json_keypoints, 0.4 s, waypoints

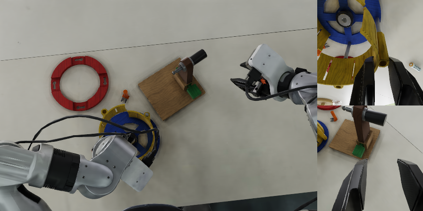R 349 -189 153, 47 60 -64, 79 -61 1, 33. L 205 94 114, 18 21 -96, -75 66 1, 15. Camera 87 -5 919, 26 -2 -97, -6 -100 0
{"right": {"points": [292.2, -261.4, 230.0, 327.8, -173.0, 152.4, 370.0, -205.6, 153.0]}, "left": {"points": [183.6, 69.2, 229.2, 191.9, 105.9, 114.0, 217.8, 82.9, 113.7]}}

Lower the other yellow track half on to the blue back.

{"right": {"points": [292.3, -261.3, 230.2, 327.5, -172.8, 152.4, 370.3, -205.7, 153.0]}, "left": {"points": [184.3, 69.5, 210.0, 197.9, 101.3, 94.7, 212.8, 88.0, 94.5]}}
